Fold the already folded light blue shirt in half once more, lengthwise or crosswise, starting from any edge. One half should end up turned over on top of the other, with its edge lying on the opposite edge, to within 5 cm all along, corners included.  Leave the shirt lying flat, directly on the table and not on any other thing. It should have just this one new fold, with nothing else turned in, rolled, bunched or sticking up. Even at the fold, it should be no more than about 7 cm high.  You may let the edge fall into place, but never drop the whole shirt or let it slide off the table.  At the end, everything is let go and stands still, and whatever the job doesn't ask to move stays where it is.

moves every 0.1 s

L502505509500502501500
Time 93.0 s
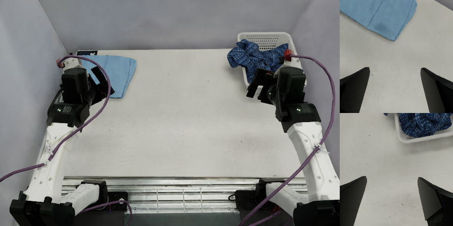C559 R579673375503551586597520485085 L432669376488551585591472530084

L503510519499504503500
L505516531499506505493
L507519541500508506493
L507514539502508506494
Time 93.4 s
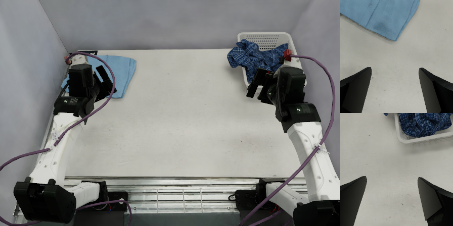C559 R579673375503551586597520485085 L433677383489556582593476529078

L507511541503509507493
L507509542504510507494
L508510546505511508500
L507503538506509506500
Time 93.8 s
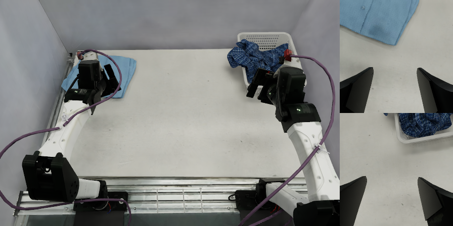C559 R579673375503551586597520485085 L434687393492560580596483522072

L507499539507509506494
L508497541508510506494
L509500547508511507495
L508498541507509506500
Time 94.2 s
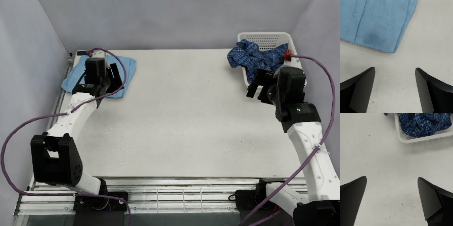C559 R579673375503551586597520485085 L436694402495561579598488515067

L508499540507509506493
L508497541508510506494
L509500547509511506500
L508499539508510505500
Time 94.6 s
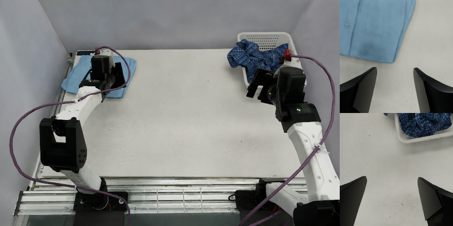C559 R579673375503551586597520485085 L437701411498562579599493508061

L508503538507510505494
L508503539507510506494
L509505546508511507495
L507502539508509505500
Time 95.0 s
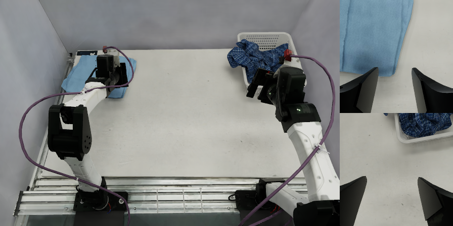C559 R579673375503551586597520485085 L439710419501563578600498501055

L508506536507510506500
L508504536507510505500
L508503540508510506500
L508504538507509505500
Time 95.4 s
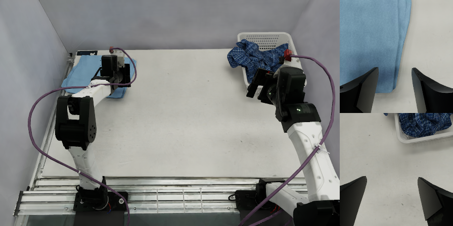C559 R579673375503551586597520485085 L440718426503564577600502493055

L507503532507509505500
L507498529507508504500
L507493527508507503500
L506490525508506502500
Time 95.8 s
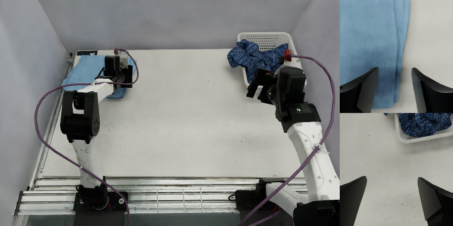C559 R579673375503551586597520485085 L441724430505564576599506488055

L506490523507505502500
L506490521507505502500
L506490521507505502500
L506491520506505502500
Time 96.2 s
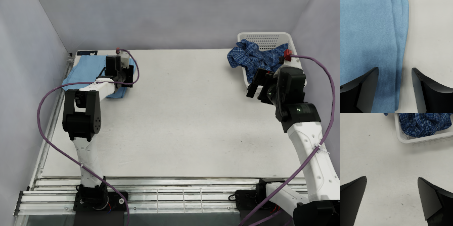C559 R579673375503551586597520485085 L441726432506564576599508486055

L506491520506504501500
L506489518506504501500
L505487515506503501500
L505485514506503500500
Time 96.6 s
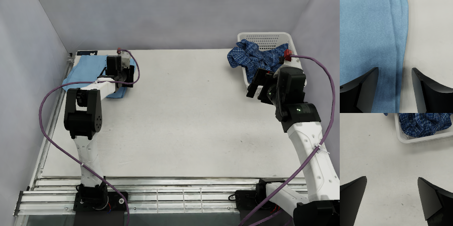C559 R579673375503551586597520485085 L441727434506565576598508485055

L505484514507503500500
L505484514507503500500
L505485514506503500500
L505485513506503500500
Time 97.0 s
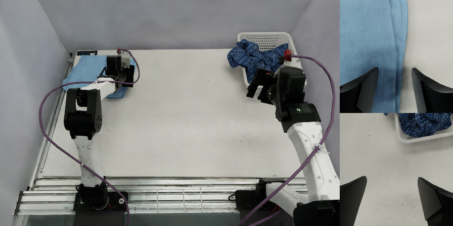C559 R579673375503551586597520485085 L441727434507564576598508484055

L505485513506502500500
L505486513506502500500
L505486513506502500500
L504486513506502500500
L504485513506502500500
L504485513506502500500
L504485513506502500500
L504485513506502500500
L505485513506502500500
L504487512505502500500
L504491508504502500500
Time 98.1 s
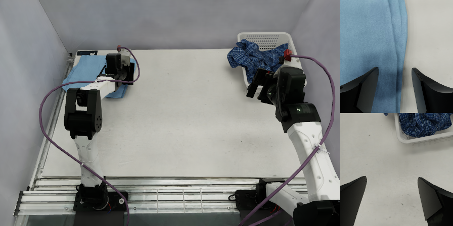C559 R579673375503551586597520485085 L442724436507561579598509484055

L503496505
L503498503
L502498503
L502498503
L502498503
L502498503
L502498503
L503501503
L503504503
L503505502
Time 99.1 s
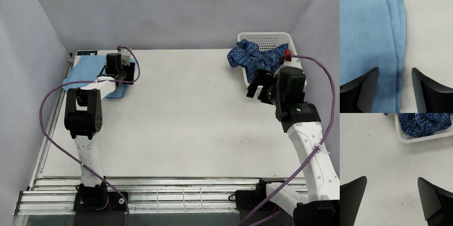C559 R579673375503551586597520485085 L442724437508561579598509483055

L503507501
L503509500
L503510500
L503513498
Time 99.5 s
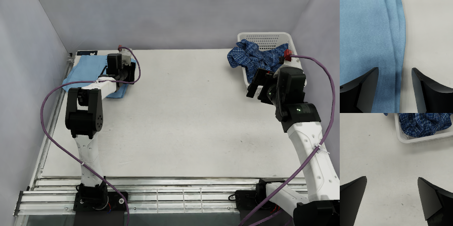C559 R579673375503551586597520485085 L443725438508559580598509483055

L503516496
L502515496
L501517495
L501519494
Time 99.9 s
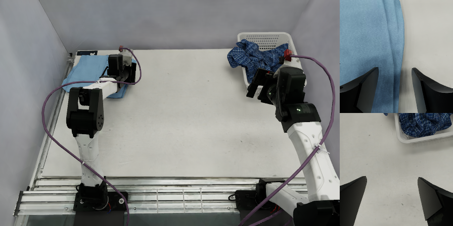C559 R579673375503551586597520485085 L443726439509558581598509483055

L500519493
L500520493
L500519493
L500518494
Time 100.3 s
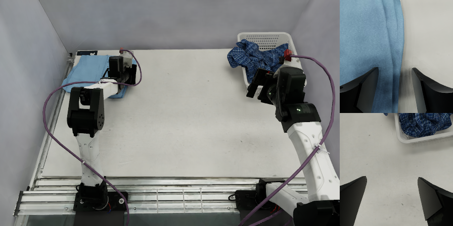C559 R579673375503551586597520485085 L443728439509558581598509483055

L500519493
L500521493
L500522492497500501500
L500524491496500501500
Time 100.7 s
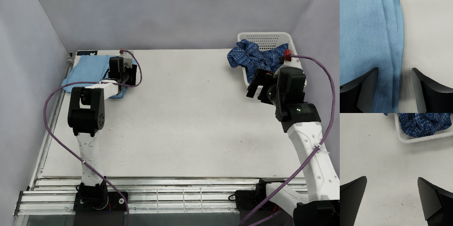C559 R579673375503551586597520485085 L444729440509557582598510483055

L499526490496500501500
L500500500500500500500
L500500500
hold
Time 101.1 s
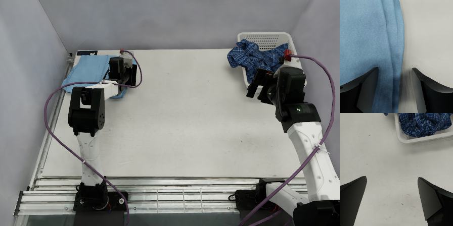C559 R579673375503551586597520485085 L444729440509555583598510483055

hold
L500502498
L500502498
L500502498499500500460
L500502498499500500460
L500503497499500500460
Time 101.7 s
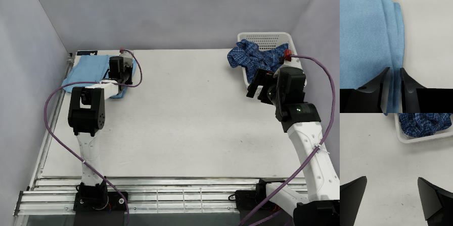C559 R579673375503551586597520485085 L444728441509555583598510482014

L500505496498500500482
L498505496498499500489
L497505496498499500491
L497505496498499500491
L497505496498499500491
L498495496498499499491
L498486497499499497491
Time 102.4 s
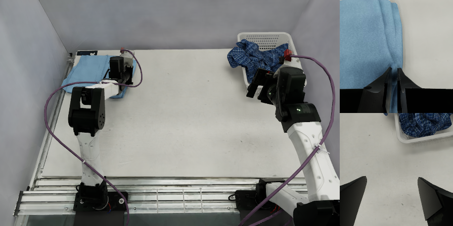C559 R579673375503551586597520485085 L444728441510555583598510482009

L500469497499499495491
L502452497501499492491
L505431497502499489491
L505413498505499487491
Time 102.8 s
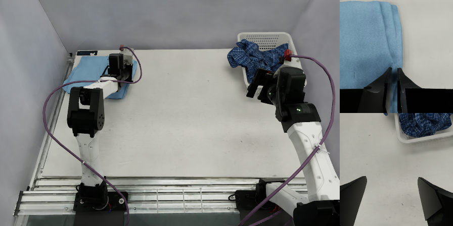C559 R579673375503551586597520485085 L446723440512558581598505481009

L503422500506498489491
L503420500505499488491
L504422498503499488491
L506422497501499487491
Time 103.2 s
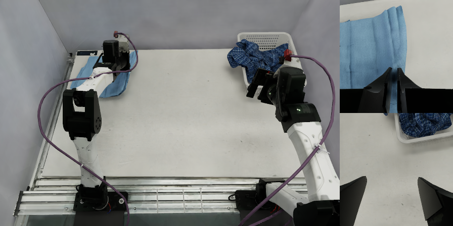C559 R579673375503551586597520485085 L447705441516555582598497482009

L505417496502499487491
L505424494502499488491
L505432491502499490491
L503450491502500492491
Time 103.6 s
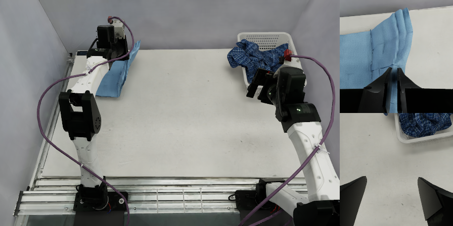C559 R579673375503551586597520485085 L449690442520555581598489483009

L501464491502500494491
L500473493503500496491
L498473495504499497491
L497472496505498497491
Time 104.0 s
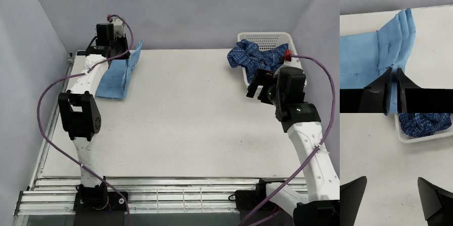C559 R579673375503551586597520485085 L450689441522556580598487482009

L497472496505498497491
L497472496505498497491
L497472496505499497491
L497472496505499498491
L497472496505499498491
L496472497505498498492
L496472497505498498492
L496472497505498498492
L496472497505498498492
